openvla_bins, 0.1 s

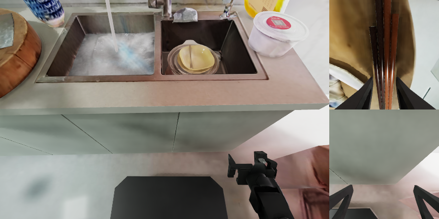R 293 176 539, 9 -45 89, 99 -6 -13, 99. L -659 -34 351, -2 39 92, 21 90 -38, 36. Base. Camera 377, 0 -50 -87

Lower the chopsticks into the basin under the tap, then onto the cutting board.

128 128 128 128 128 128 253 128 126 125 128 128 128 93 128 128 128
